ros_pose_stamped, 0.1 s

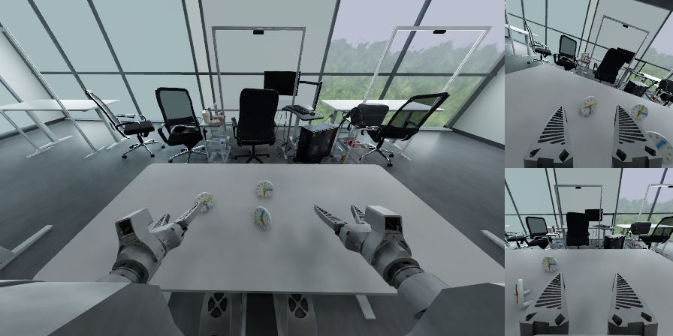R 213 -262 160, 93 0 -38, 0 -100 0, 119. L 207 268 155, 92 3 -39, 16 -94 31, 119. Base. Camera -115 25 576, 81 0 -59, 0 -100 0
right_pose: {position: {x: 0.2126, y: -0.2619, z: 0.1605}, orientation: {x: -0.830, y: 0.003, z: -0.558, w: 0.001}}
right_gripper: {position: 0.1193}
left_pose: {position: {x: 0.2070, y: 0.2677, z: 0.1546}, orientation: {x: 0.820, y: 0.155, z: 0.545, w: 0.087}}
left_gripper: {position: 0.1187}
base: {forward: 0.0000, left: 0.0000, turn_left: 0.000}

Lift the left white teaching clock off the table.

right_pose: {position: {x: 0.2126, y: -0.2619, z: 0.1606}, orientation: {x: -0.830, y: 0.003, z: -0.558, w: 0.001}}
right_gripper: {position: 0.1192}
base: {forward: 0.0076, left: -0.0022, turn_left: 0.000}
